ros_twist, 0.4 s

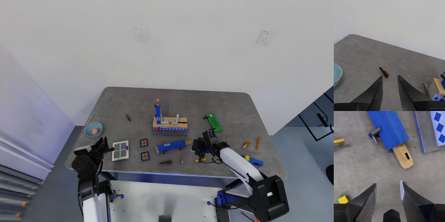R 278 -177 84, 38 31 -87, 92 -24 32, 29. L 221 334 238, 98 6 -18, 11 -95 28, 19. Camera -105 -5 890, 64 3 -77, 5 -100 1

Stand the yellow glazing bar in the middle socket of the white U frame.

right_twist: {linear: {x: -0.053, y: -0.041, z: -0.031}, angular: {x: -0.42, y: 0.33, z: 0.43}}
right_gripper: {position: 0.030}
left_twist: {linear: {x: 0.000, y: 0.000, z: 0.000}, angular: {x: 0.00, y: 0.00, z: 0.00}}
left_gripper: {position: 0.019}
